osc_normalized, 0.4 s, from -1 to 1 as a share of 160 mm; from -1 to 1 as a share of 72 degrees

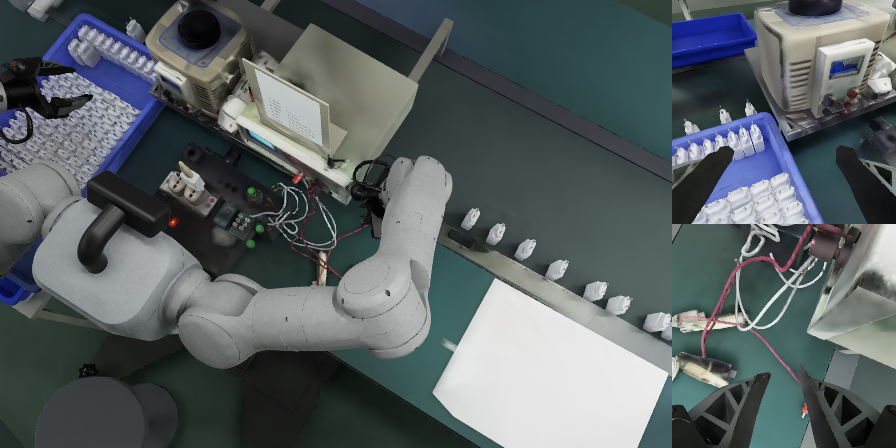R 348 -268 187, -11 32 -94, 93 36 1, 29. L 257 399 283, 74 -31 -60, -39 -92 -1, 82. Camera 16 -393 1364, 23 13 -96, 51 -86 0

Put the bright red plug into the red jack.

[0.274, -0.169, -0.542, -0.071, -0.001, -0.187, 0.28, 0.000, 0.000, 0.000, 0.000, 0.000, 0.000, -1.00]
